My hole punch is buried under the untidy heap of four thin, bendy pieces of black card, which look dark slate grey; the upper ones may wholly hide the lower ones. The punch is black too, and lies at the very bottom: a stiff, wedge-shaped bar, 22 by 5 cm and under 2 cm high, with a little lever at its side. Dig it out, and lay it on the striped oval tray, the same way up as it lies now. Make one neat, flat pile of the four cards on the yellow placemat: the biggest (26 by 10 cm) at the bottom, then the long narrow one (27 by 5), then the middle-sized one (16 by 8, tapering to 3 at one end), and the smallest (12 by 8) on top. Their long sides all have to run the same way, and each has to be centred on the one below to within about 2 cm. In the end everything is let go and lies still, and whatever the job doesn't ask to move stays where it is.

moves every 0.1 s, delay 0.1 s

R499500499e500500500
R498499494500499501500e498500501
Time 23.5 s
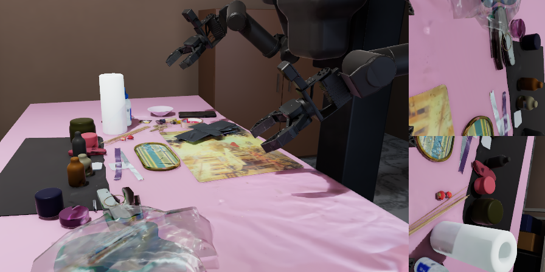C517 R465543592432561459448500586108e584527621 L527575465420559491489499599109e657503479

R495498488499498502500e496500503
R493497481498497502500e494500505
R492496476498496503500e491499507
R491494470498495504500e489499508
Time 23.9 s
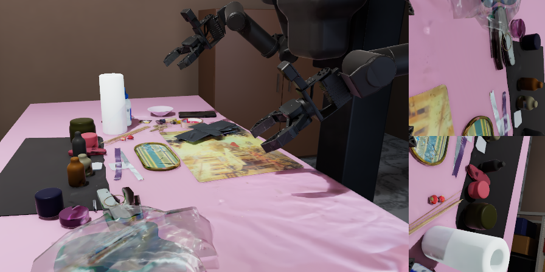C517 R463542587432558456446500584108e583527622 L527575465420559491489499599109e657503479

R492494466497495503500e487499509
R492493463497495503500e485499510
R493492461496495504500e485498510
R496492458495495503500e485497511
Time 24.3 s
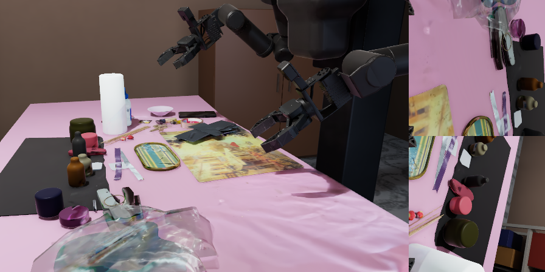C517 R459539571431552449440501580108e577526627 L527575465420559491489499599109e657503479

R499494458495495501500e483496512
R502494458495496501500e481495513
R504497460494498499500e482494513
R509501463494498497500e482493513
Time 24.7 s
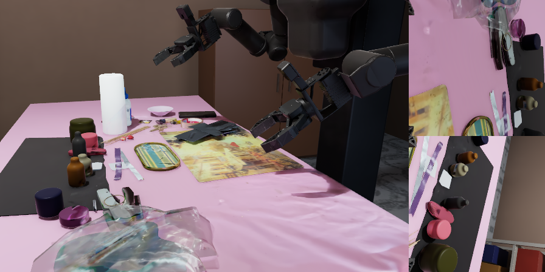C517 R459536554433546442437507578108e570524632 L527575465420559491489499599109e657503479

R510504468495499495500e481492513
R513508473496501493500e480492513
R515512479498502491500e480491513
R518518484499503489500e480490512
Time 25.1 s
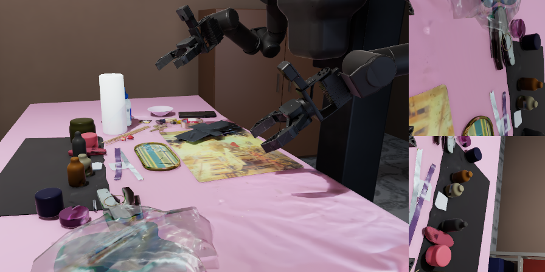C517 R464539544437549440440518578108e563520637 L527575465420559491489499599109e657503479

R518522491501504487500e480489512
R521527497503505485500e480488511
R521528504506506485500e481488511
R524532510508506484500e483487511
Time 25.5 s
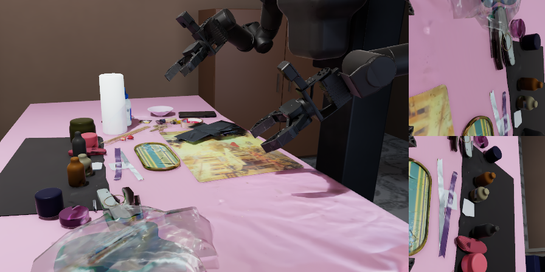C517 R471548542442561446450526583108e557516641 L527575465420559491489499599109e657503479

R526533516509506484500e485487511
R527533522511507484500e487487510
R528532526512506484500e487487509
R528529529513506484500e488487509
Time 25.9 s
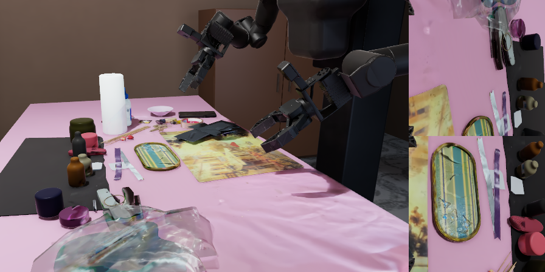C517 R482561550455580461466524591108e551511645 L527575465420559491489499599109e657503479

R528526533514506485500e489487508
R527522532513505487500e491488507
R525519532513504488500e492489506
R523515530512503489500e492491505
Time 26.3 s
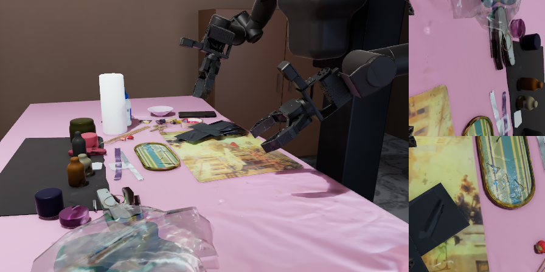C517 R495572564473595483479511597108e546506649 L527575465420559491489499599109e657503479

R520511526511503490500e494492504
R516507522509503492500e495494503
R511505516506501495500e497495503
R506503509503500497500e499497502
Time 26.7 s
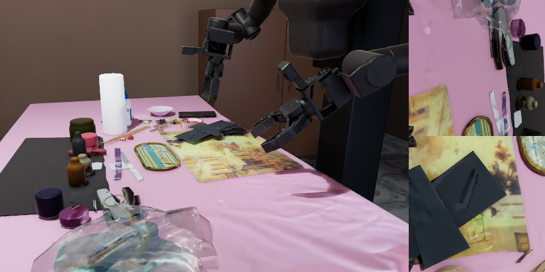C517 R502575573483599496483501598108e544504650 L527575465420559491489499599109e657503479

R503502504e499499501
R502501502
hold
hold
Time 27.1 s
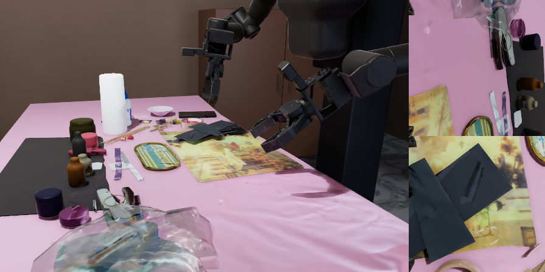C517 R502575575485599497483500598108e545503650 L527575465420559491489499599109e657503479

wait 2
R500503500500509499500
R499506502499517498500
R499508502499519497500e503501500
R498508504499519497500e499498501
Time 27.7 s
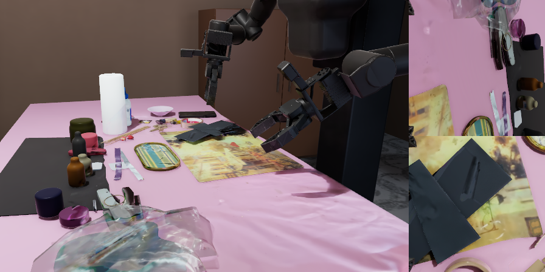C517 R502577575487599499502501600108e547505649 L527575465420559491489499599109e657503479

R499507503499519498500
R500508502499519497500
R500508502499520497500e500504497
R498508503499520497500e497500499
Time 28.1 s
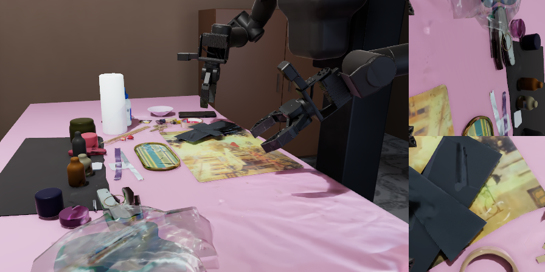C517 R501580576490600500531503595108e548507649 L527575465420559491489499599109e657503479

R499507503499518497500
R499508502499519497500
R500508502499520497500
R499508501499520497500e496503496
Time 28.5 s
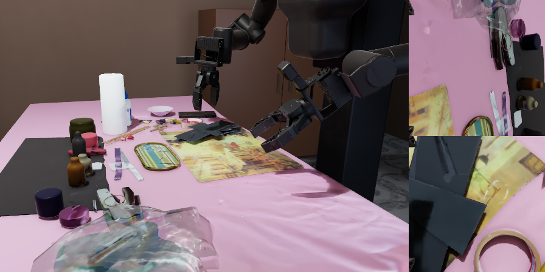C517 R501583577495600501555502583108e549509647 L527575465420559491489499599109e657503479

R498507501499518498500e491499499
R498506503500515498500
R499505501500512498500
R499505501499512498500
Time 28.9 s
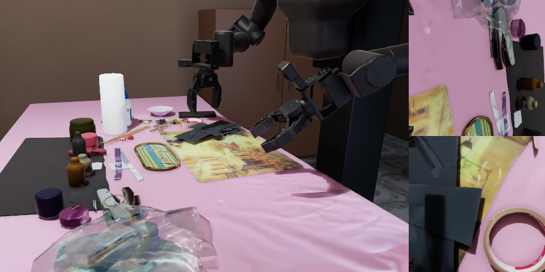C517 R500585578498600501573500568108e548510646 L527575465420559491489499599109e657503479

R498505501499514499500e492499499
R499504501499513499500e487495501
R499502501500505499500
hold
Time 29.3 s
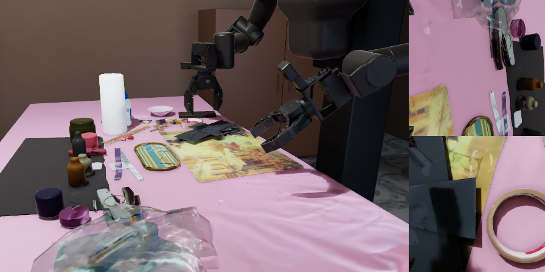C517 R500587578500600500583500556108e547511645 L527575465420559491489499599109e657503479

hold
hold
hold
R504508498502500499477
R509517497503499497477
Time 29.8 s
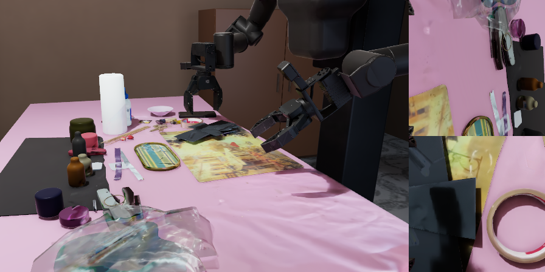C517 R500588579500600501583499556106e545511644 L527575465420559491489499599109e657503479

R509520496502499496471e490502494
R504518499501499497481e487498497
R499513501501499499491
R499511500
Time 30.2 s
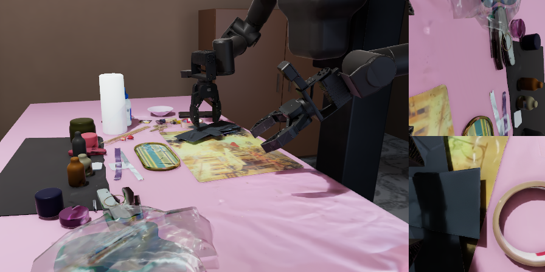C517 R503595578504600503582495557078e543512643 L527575465420559491489499599109e657503479

R500507499
R500505499e490494501
R500502499500500500469e490494502
R499500501501500501469
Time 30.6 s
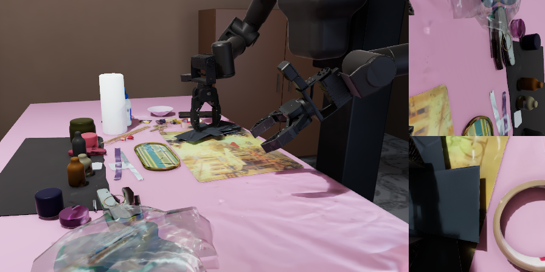C517 R503598578505600503582494558070e541511642 L527575465420559491489499599109e657503479

R500500500500500501476
R502501500500500500484
R502500500500500499484
R502500500500500499484
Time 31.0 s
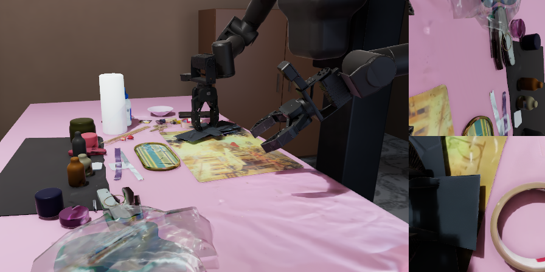C517 R502597578504600503582495557062e541511643 L527575465420559491489499599109e657503479

R501493500
R500486500
R498471500
R497459500e483479510
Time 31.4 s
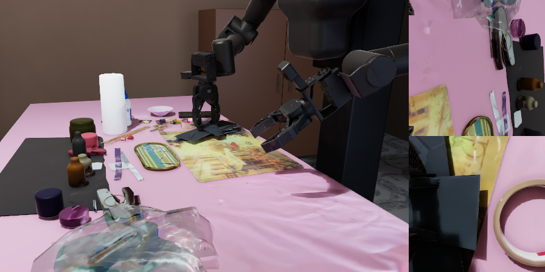C517 R504592578506600504581493558062e539509644 L527575465420559491489499599109e657503479

R495472499e485483507
R495490500
hold
hold
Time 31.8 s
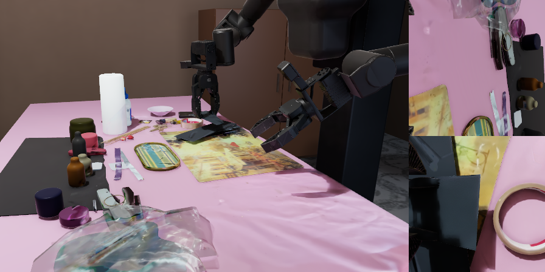C517 R503585578505600503582494558062e536505646 L527575465420559491489499599109e657503479

hold
hold
hold
hold
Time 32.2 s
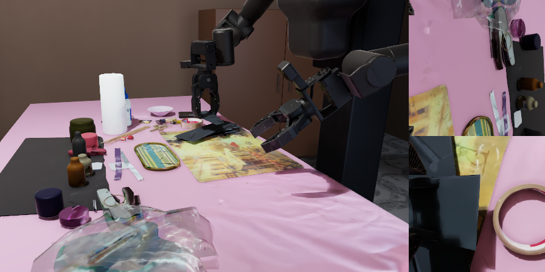C517 R502585578505600503582494558062e536506645 L527575465420559491489499599109e657503479

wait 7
R501500486500494500490
R502501472499487500490
R502503463499483500490
R501503465499483501490e477507479
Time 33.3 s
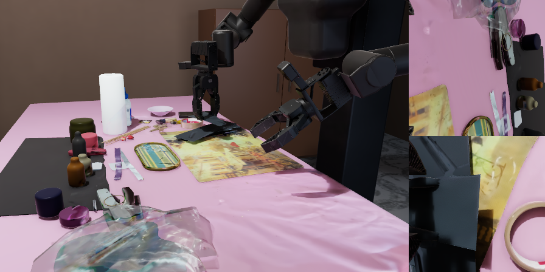C517 R503586569504600504572494569062e533508641 L527575465420559491489499599109e657503479

R501502464499483501490e475504479
R500501465499483501490
R500502464499483500490
R500502465500484500490
